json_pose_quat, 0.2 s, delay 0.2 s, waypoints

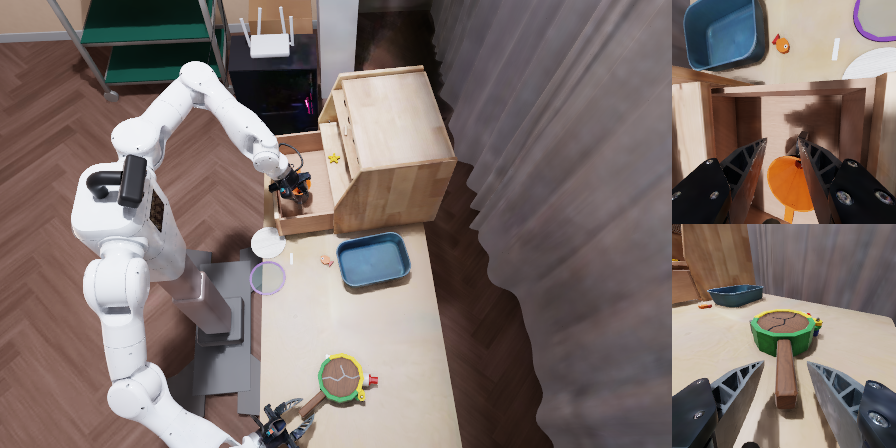R 400 -482 52, 75 54 -38, 58 -82 0, 51. L 428 193 153, 34 -7 -94, -94 -6 -34, 35. Camera 472 -586 1431, 5 46 -89, 100 -9 1
{"right": {"position": [0.400, -0.482, 0.052], "rotation": [0.170, -0.792, -0.252, -0.530], "gripper": 0.051}, "left": {"position": [0.428, 0.193, 0.153], "rotation": [0.093, -0.714, 0.678, -0.151], "gripper": 0.035}}

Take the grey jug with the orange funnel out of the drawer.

{"right": {"position": [0.399, -0.482, 0.052], "rotation": [0.168, -0.793, -0.252, -0.529], "gripper": 0.050}, "left": {"position": [0.426, 0.208, 0.137], "rotation": [0.030, -0.702, 0.711, 0.028], "gripper": 0.036}}
